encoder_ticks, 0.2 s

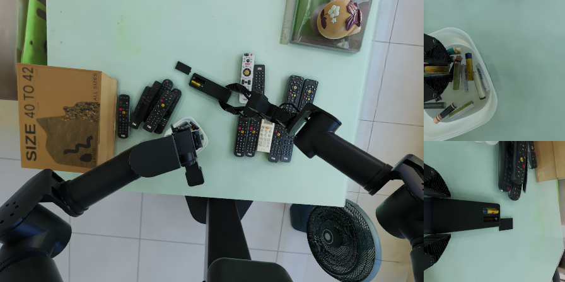R joints -42 -25 92 -64 -42 -6 11, 405 66 22, 28 77 -57, 94 -34 0, 51. L joints -17 50 -61 -109 -60 -15 -71, 241 174 34, 0 0 -100, -32 95 0, 14. Camera 330 112 788, -13 -2 -99, 10 -100 0
1576,1767,3097,1318,1575,1978,2173,51,1853,2617,1359,804,1366,1878,1236,14

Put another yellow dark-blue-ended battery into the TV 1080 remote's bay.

1576,1767,3097,1318,1575,1978,2173,10,1853,2612,1356,815,1361,1876,1242,14
